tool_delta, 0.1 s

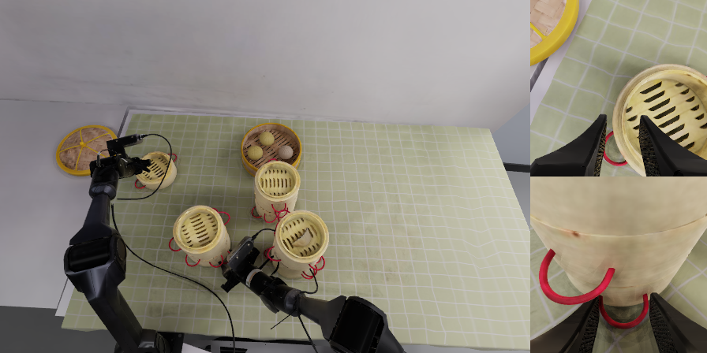R -105 898 184, -64 57 51, 62 0 78, 41. L -428 838 471, -14 86 49, 96 -1 28, 27. Camera 926, 1 89 46, 100 -1 0

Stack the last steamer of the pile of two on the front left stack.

R500500500500500500459 L500499504500501500501
